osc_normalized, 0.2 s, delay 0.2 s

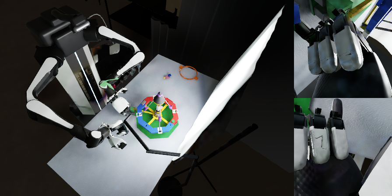R 484 -165 82, 23 -20 -95, 43 -86 29, 90, tips 35 125 70, 36 9 77, 23 74 8, 39 72 -5, 53 72 -17. L 303 -4 12, -1 -26 -97, 100 -4 0, 21, tips 31 -96 70, 31 -48 73, 20 -74 9, 32 -73 -5, 47 -73 -20. Camera 792 -290 1024, -36 40 -84, 74 67 0

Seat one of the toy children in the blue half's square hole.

[0.000, 0.000, 0.000, 0.000, 0.000, 0.000, -1.00, 0.000, 0.000, 0.000, 0.000, 0.000, 0.000, 0.000, 0.000, 0.000, 0.000, 0.000, 0.000, 0.000, 0.000, 0.000, 0.006, -0.044, 0.011, -0.006, -0.004, -0.180, 1.00, 0.000, 0.000, 0.000, 0.000, 0.000, 0.000, 0.000, 0.000, 0.000, 0.000, 0.000, 0.000, 0.000, 0.000, 0.000]
